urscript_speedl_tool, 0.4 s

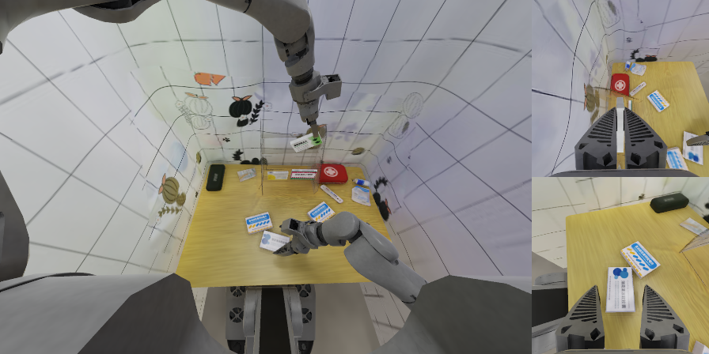R 56 671 168, -48 87 14, 28 0 96, 102. L 200 378 509, 40 90 16, 3 17 -99, 15. Base. Head 0 53. Camera 745, 0 80 60, 100 0 0

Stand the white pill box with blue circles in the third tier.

speedl(in_tool([-0.027, 0.006, 0.051, -0.02, 0.00, 0.00]), a=5) # right
rq_move(51) # right
speedl(in_tool([-0.019, 0.001, 0.040, 0.00, 0.00, 0.00]), a=5) # left
rq_move(230) # left
set_base([0.000, 0.000, 0.000])
set_head([0.00, 0.00])
